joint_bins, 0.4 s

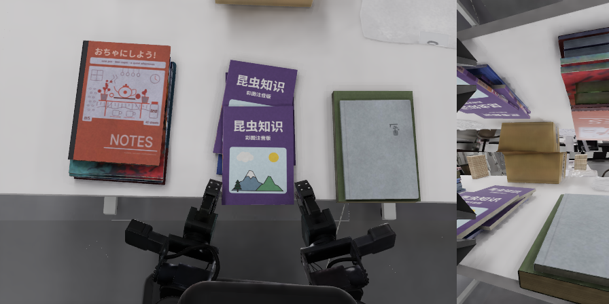R joints 18 -28 43 -104 -106 -28 -6, 317 -104 45, 82 28 -50, -47 -16 -87, 22. L joints 14 25 -56 -103 107 -47 5, 303 76 44, 85 -17 -50, 49 -9 87, 22. Camera 138 31 1152, 22 2 -98, 9 -100 0

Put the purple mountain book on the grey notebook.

130 139 127 173 120 142 222 52 118 139 136 115 132 133 145 51
